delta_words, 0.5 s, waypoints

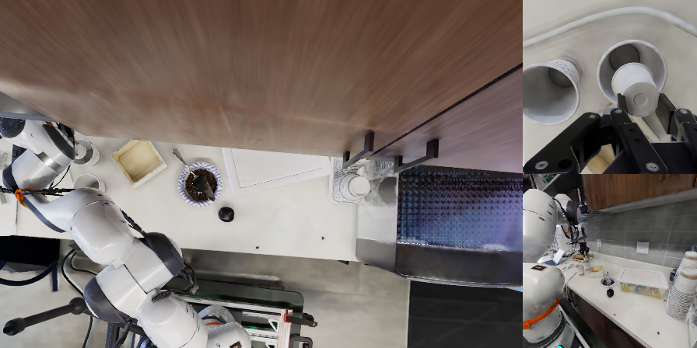R -566 1372 235, 1 100 -1, 4 1 100, 30. Camera 1560, 1 99 11, 100 -1 0

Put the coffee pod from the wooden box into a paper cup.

R left 2 down 86 away 1 tipaway 1 tipleft 1 close 30
